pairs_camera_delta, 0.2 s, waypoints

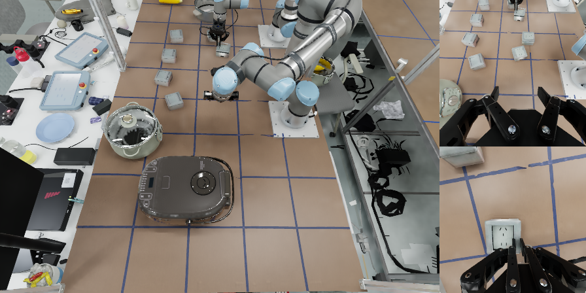R -8 -682 1491, -4 48 88, -99 -17 4, 15. L 2 -212 1007, -5 -2 100, 100 1 5, 88. Camera 1033, 5 -48 -87

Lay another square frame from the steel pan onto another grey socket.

R: position x=+1 y=+1 z=+2 rotation rx=+0.0 ry=+0.1 rz=-0.1 grip=-15 | L: rotation rx=+0.0 ry=+0.0 rz=-0.1
